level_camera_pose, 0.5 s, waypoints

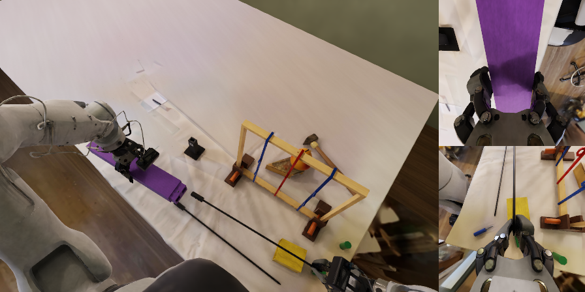R 269 757 43, -71 57 42, 51 0 86, 6. L -276 760 348, 29 94 -19, -53 -1 -85, 82. Camera 868, 0 86 50, 100 0 0
R567689261429557542551500586006 L431690337529594481447499415082

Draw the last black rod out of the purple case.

R556691271439556555564493577000 L431690337529594481447499415042
